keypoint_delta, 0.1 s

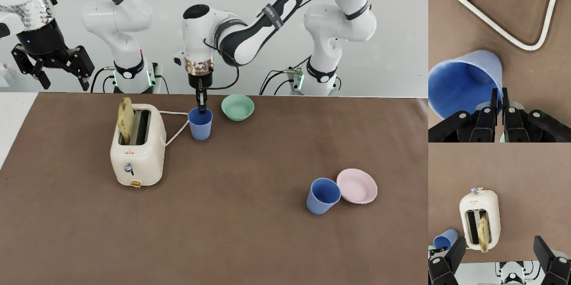R -323 498 510, 3 100 -4, -100 3 9, 87. L -33 797 715, 2 99 -11, -7 11 99, 8. Camera 884, 1 81 59, 100 -1 0

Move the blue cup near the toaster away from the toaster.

L494505497496499493496501508
